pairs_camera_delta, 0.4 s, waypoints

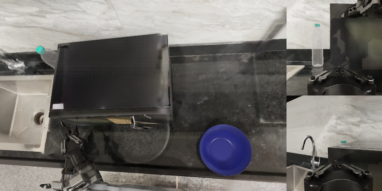R -299 101 738, -53 -79 32, 83 -56 1, 0. L -289 136 865, 4 -96 27, 98 -1 -19, 0. Camera 885, -17 -27 -95

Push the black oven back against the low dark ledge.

R: position x=+0 y=+0 z=+0 | L: position x=+0 y=-2 z=+1 rotation rx=+0.0 ry=+0.0 rz=+0.1
